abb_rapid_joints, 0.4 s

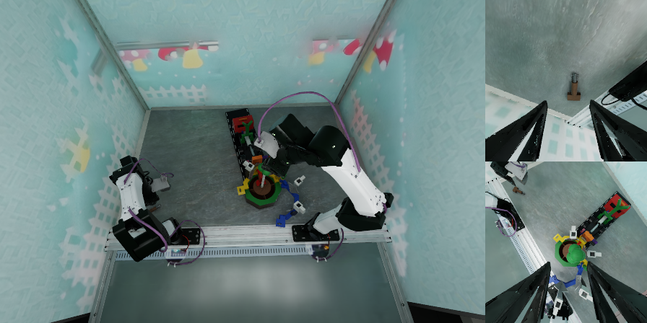R joints 52 85 120 -95 -1 -8, 173 -77 359, 30 42 -86, 86 -51 5, 51. L joints 30 68 51 -70 -7 87, 150 414 94, -3 12 -99, -84 -54 -4, 59. Camera -148 6 953, 48 0 -88, -2 -100 -1
T_ROB_R: MoveAbsJ [52.4,84.6,120.3,-94.6,-1.0,-7.8], vmax, fine, tool0;
T_ROB_R: g_MoveTo 51.0;
T_ROB_L: MoveAbsJ [29.6,68.4,50.7,-69.7,-7.2,87.2], vmax, fine, tool0;
T_ROB_L: g_MoveTo 58.5;

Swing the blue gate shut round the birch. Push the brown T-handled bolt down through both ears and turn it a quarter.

T_ROB_R: MoveAbsJ [59.3,82.4,114.9,-93.8,-1.6,-23.8], vmax, fine, tool0;
T_ROB_R: g_MoveTo 55.5;
T_ROB_L: MoveAbsJ [30.9,67.4,47.5,-70.0,-10.1,89.4], vmax, fine, tool0;
T_ROB_L: g_MoveTo 59.5;
